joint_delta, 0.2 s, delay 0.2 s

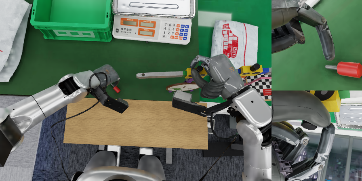R joints -24 -21 15 -124 47 48 4, 402 -158 331, 35 39 -85, 90 12 43, 0, tips 59 148 87, 64 132 127, 26 100 80, 22 99 84, 8 124 87. L joints -47 12 -71 -62 -41 -28 1, 387 96 45, -7 6 -100, -76 64 9, 37, tips 42 -129 119, 23 -143 148, -11 -109 87, -17 -112 85, -26 -133 88. Camera 209 -22 908, 20 2 -98, 9 -100 0

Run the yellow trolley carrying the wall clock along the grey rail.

R474530493466475566545500t500500500i500500500r500500500 L500500500500500500500504t500500500i500500500m500500500
